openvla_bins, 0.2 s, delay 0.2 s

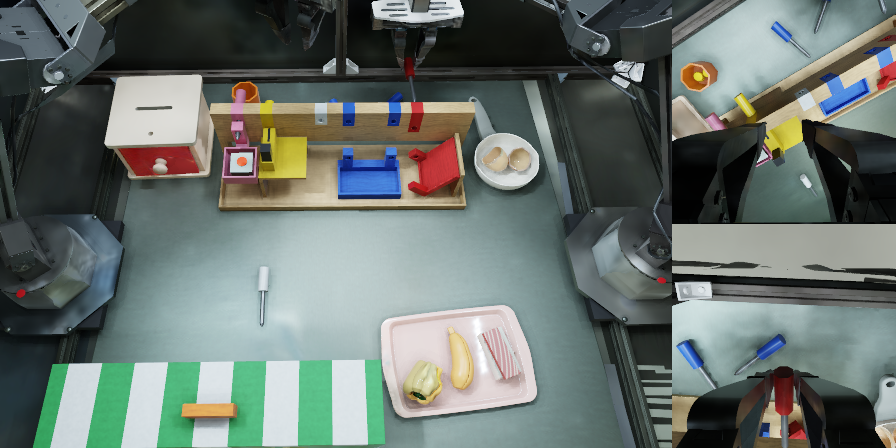R 133 -295 896, -3 52 85, 100 -3 6, 16. L -57 -272 715, 11 44 89, 87 39 -30, 28. Camera 770, 1 -44 -90

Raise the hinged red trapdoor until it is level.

133 134 132 126 130 128 0 158 146 131 140 160 158 113
